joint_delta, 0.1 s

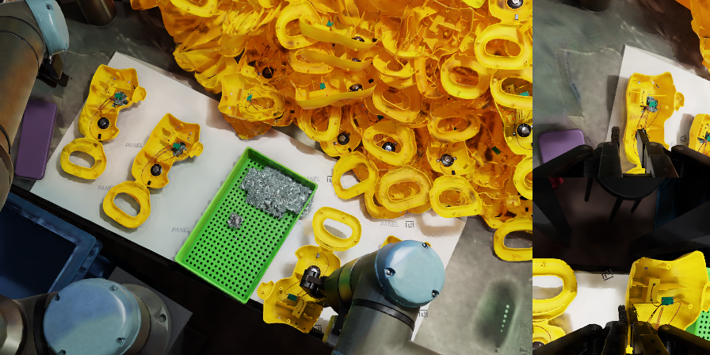R joints 97 -115 147 -119 -78 -1, 208 -26 73, -10 20 -97, -13 97 22, 4. L joints 133 -84 118 -120 -110 205, 300 573 109, 18 -31 -93, 29 -89 35, 21. Camera 73 5 998, 27 16 -95, 50 -86 0

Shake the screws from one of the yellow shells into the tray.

R440515562434540439496 L500506504492500500499
